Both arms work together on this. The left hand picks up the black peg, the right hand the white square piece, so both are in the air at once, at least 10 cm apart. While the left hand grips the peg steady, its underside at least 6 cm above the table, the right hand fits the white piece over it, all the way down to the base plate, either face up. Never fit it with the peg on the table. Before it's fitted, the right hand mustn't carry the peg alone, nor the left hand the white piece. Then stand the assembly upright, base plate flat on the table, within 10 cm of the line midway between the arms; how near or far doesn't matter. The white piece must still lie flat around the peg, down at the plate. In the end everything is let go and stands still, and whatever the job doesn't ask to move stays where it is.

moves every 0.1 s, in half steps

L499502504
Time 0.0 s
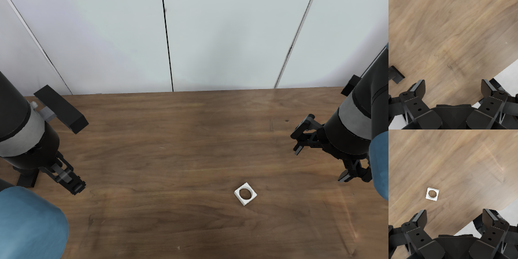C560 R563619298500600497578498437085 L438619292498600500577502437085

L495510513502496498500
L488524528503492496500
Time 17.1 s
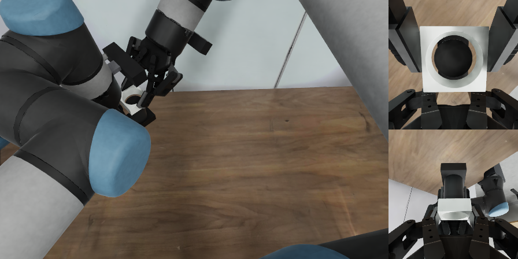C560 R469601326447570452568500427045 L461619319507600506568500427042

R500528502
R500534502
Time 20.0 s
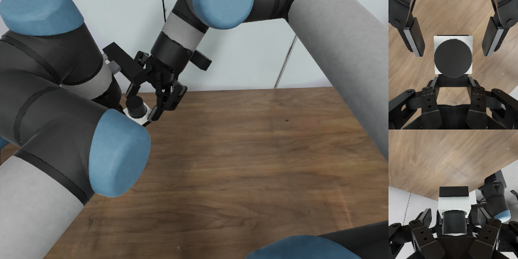C560 R470613327448570451568500427071 L461619319507600506568500427042

R569410564500500500514
R579396574500500500512
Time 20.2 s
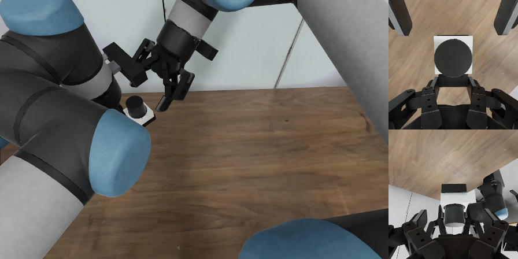C560 R474607331448570451568500427084 L461619319507600506568500427042

R574404569
R568414562
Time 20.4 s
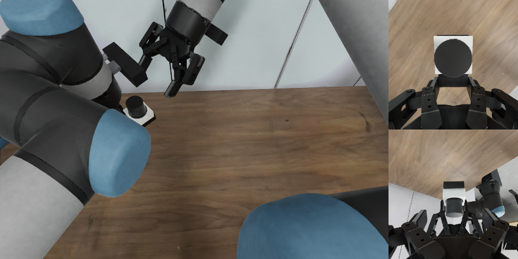C560 R478602335448570451568500427085 L461619319507600506568500427042

R549440544
R531462528
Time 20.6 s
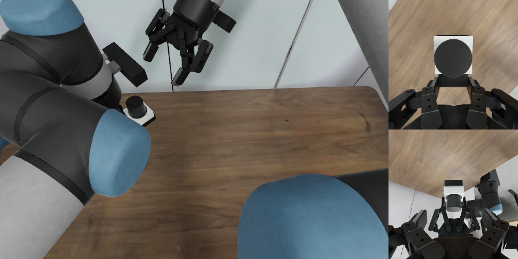C560 R482597338448570451568500427085 L461619319507600506568500427042

R517480518
R508492510
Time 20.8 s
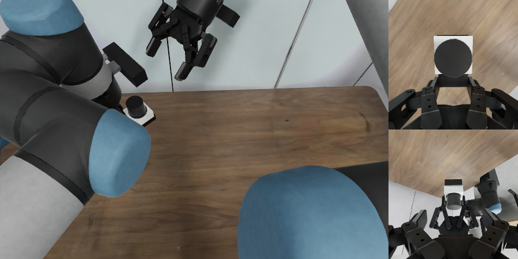C560 R483594340448570451568500427085 L461619319507600506568500427042

R505498505
hold
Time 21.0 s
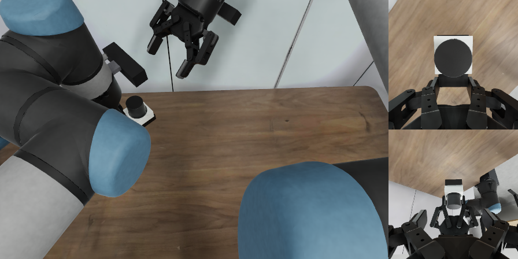C560 R484594340448570451568500427085 L461619319507600506568500427042

hold
R496504499
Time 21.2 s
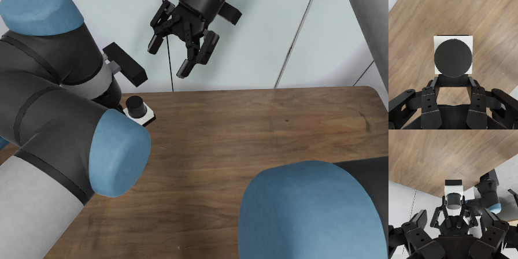C560 R484594340448570451568500427085 L461619319507600506568500427042

R496504497
R496504497
R496502497
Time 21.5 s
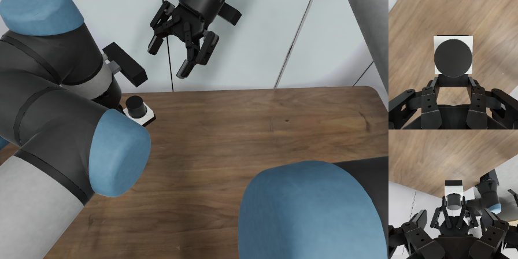C560 R484594340448570451568500427085 L461619319507600506568500427042

hold
hold
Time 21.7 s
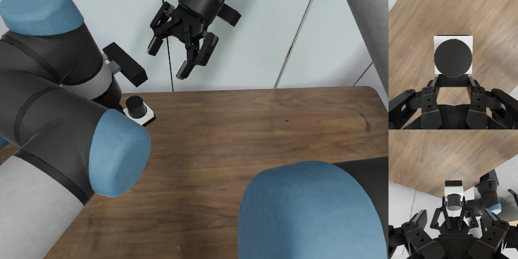C560 R484595340448570451568500427085 L461619319507600506568500427042

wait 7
L504510503
L516540513
L532586526
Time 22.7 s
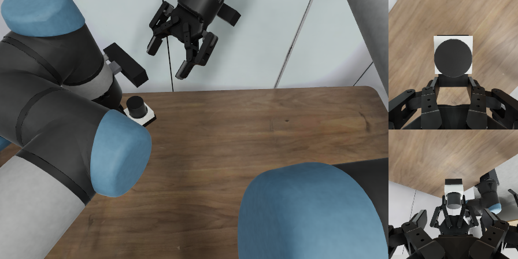C560 R484594340448570451568500427085 L462620319507600506568500427042

L548640538498500502490
L562690540
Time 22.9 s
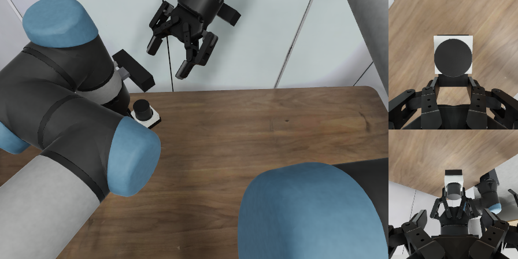C560 R484594340448570451568500427085 L464627322507600506568500427042

L567730533
L566756519
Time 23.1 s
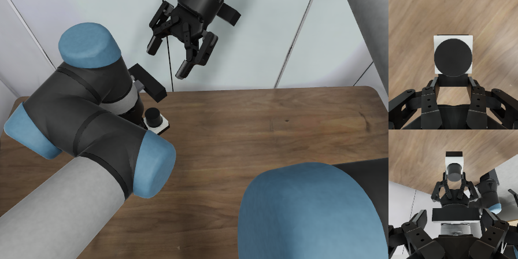C560 R484594340448570451568500427085 L468640324506600506568500427042

L549704507
L540704491
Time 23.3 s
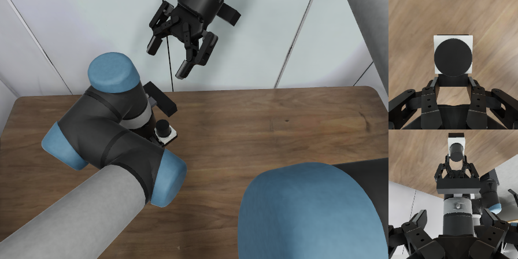C560 R484594340448570451568500427085 L472654325506600505568500427042

L531694475
L525690466
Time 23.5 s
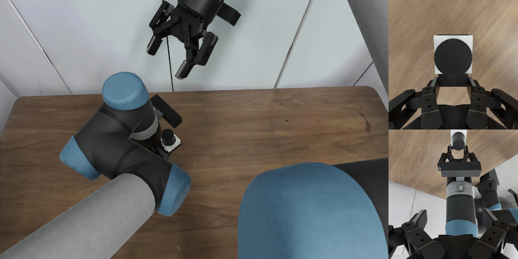C560 R484594340448570451568500427085 L474666324506600505568500427042

L518670461498500502490
L511632463
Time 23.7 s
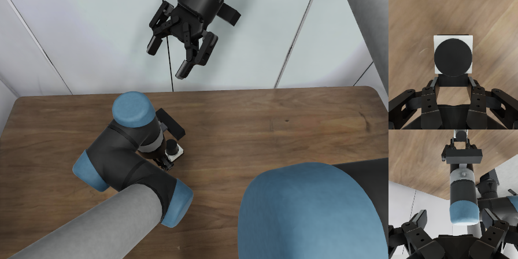C560 R484594340448570451568500427085 L476676322506600505568500427042

L505588473
L501552482
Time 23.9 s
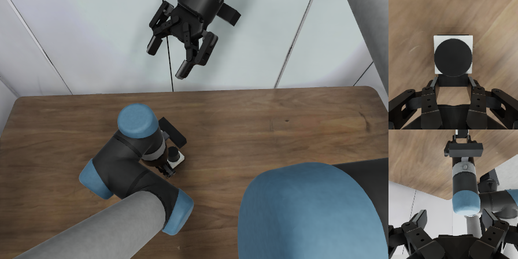C560 R484594340448570451568500427085 L476682320506600505568500427042

L500528490
L499516494
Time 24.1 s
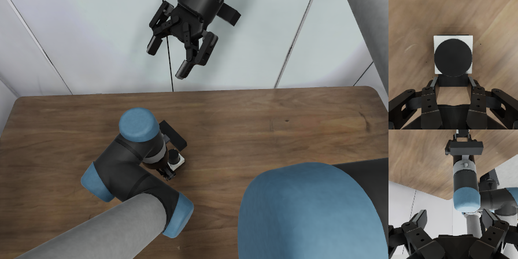C560 R484594340448570451568500427085 L476684320506600505568499427042

L499508496
hold
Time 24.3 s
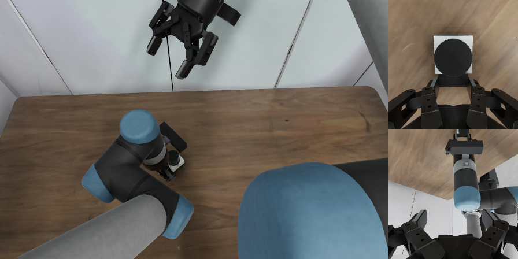C560 R484594340448570451568500427085 L476685319506600504568499427042

hold
L500496502
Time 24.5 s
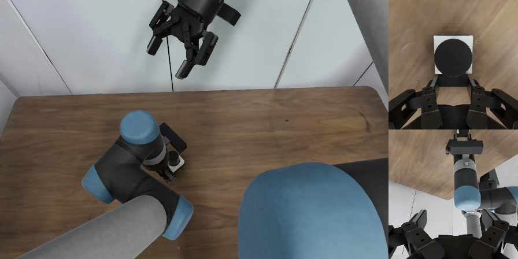C560 R484594340448570451568500427085 L476686319505600504568499427042

L502496502
L502496502
L502496502
L502496502
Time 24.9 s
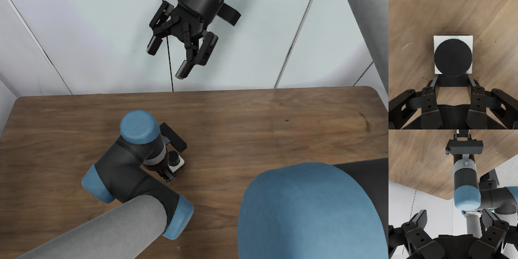C560 R484594340448570451568500427085 L476685319505600504568499427042

L502496502
L502496502
hold
L500504502
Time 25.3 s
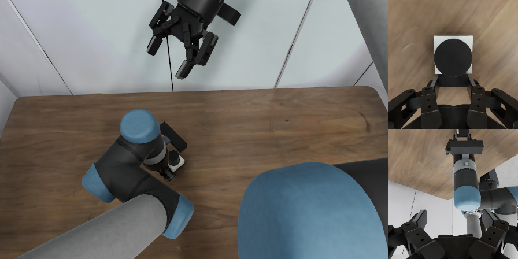C560 R484594340448570451568500427085 L476685319505600504568499427042

L500510500
L500514500
L498518500
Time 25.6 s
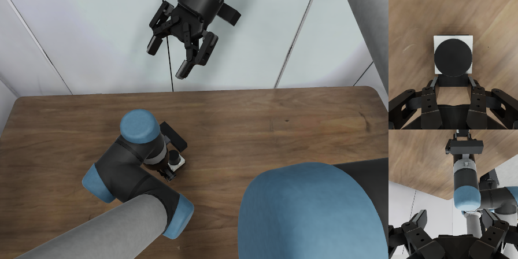C560 R484594340448570451568500427085 L476685320506600505568500427042

L498518498
L496518497
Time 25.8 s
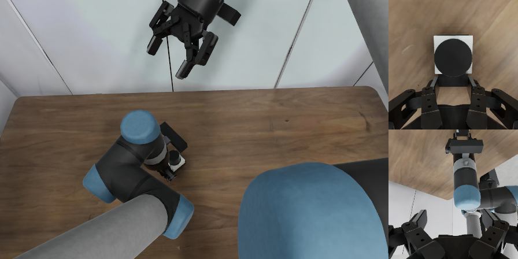C560 R484594340448570451568500427085 L476686320506600505568500427042

L496516497
L497514495
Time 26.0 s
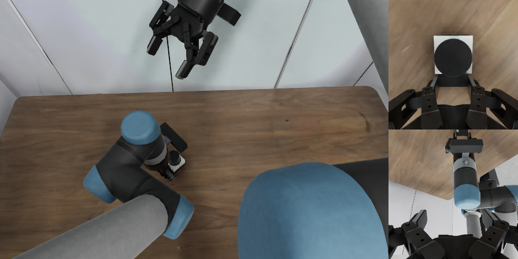C560 R484594340448570451568500427085 L476686320506600505568500427042

L497510495500500502514
L497510495500500502514
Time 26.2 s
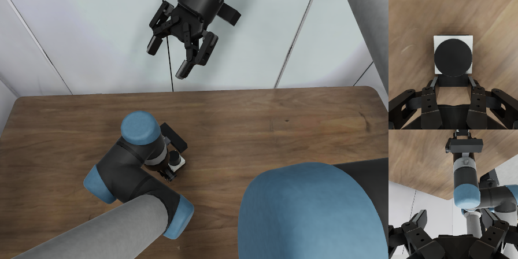C560 R484594340448570451568500427085 L476687320506600505568500427042

L497508495500500502514
L497508495500500502514
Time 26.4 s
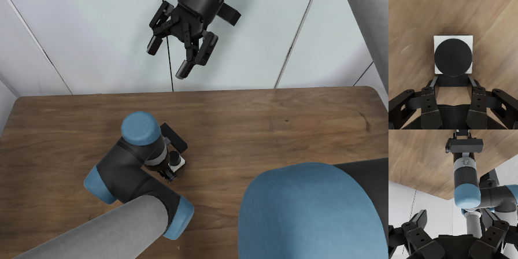C560 R484594340448570451568500427085 L476687320505600505568500427050

L497508495498500500513
L498506498
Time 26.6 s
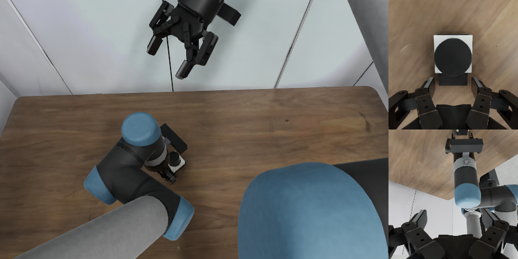C560 R484594340448570451568500427085 L476687320505600505568500427056

hold
hold
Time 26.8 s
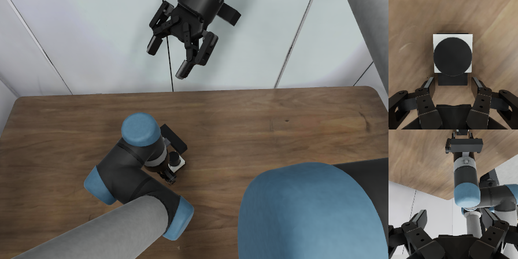C560 R484594340448570451568500427085 L476688319505600504568500427056

hold
hold
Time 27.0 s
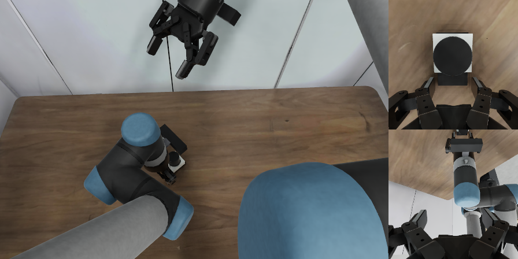C560 R484594340448570451568500427085 L476688319505600504568499427056

hold
hold
L500488502502500500516
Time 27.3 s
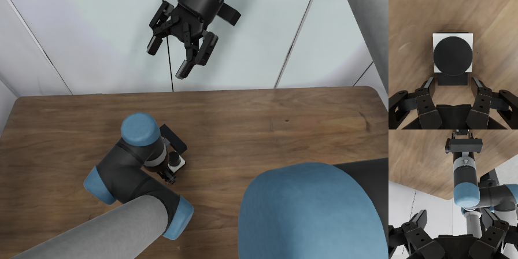C560 R484594340448570451568500427085 L476688319506600504568499427056

L500478500502500500516
L498450500502500500529
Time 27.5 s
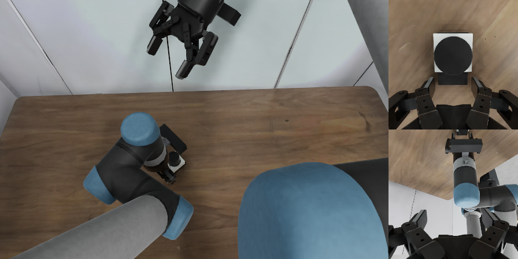C560 R484594340448570451568500427085 L476687319506600504568499427062

L496424497500500500529
L496404497500500500517
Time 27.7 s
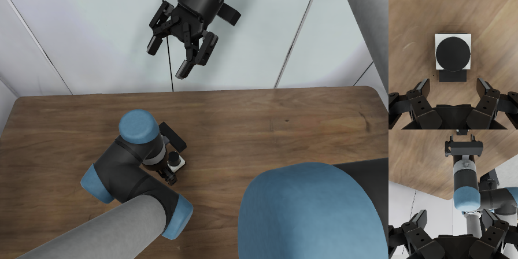C560 R484594340448570451568500427085 L476684319505600504568499427077

L495392495500500500513
L496398497
